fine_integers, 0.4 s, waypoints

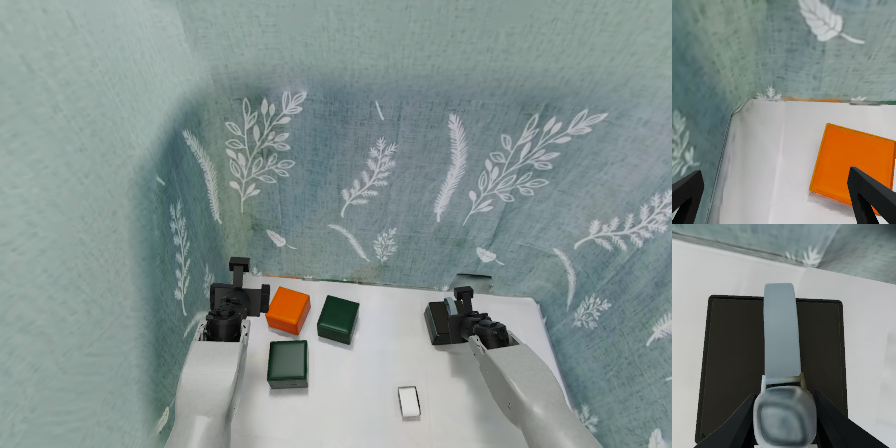R 565 -278 101, 58 -1 -81, 9 -99 7, 34. L 594 291 237, 77 8 -63, 0 -99 -12, 89. Base. Camera 158 62 977, 66 0 -75, 0 -100 0
56498,-27815,10096,29484,1710,9442,3392,59368,29113,23676,-27412,715,-12921,8912,0,0,0

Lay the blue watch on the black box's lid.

56538,-27344,9797,29494,1724,9448,2758,59359,29119,23634,-27417,714,-12911,8912,-3,1,6
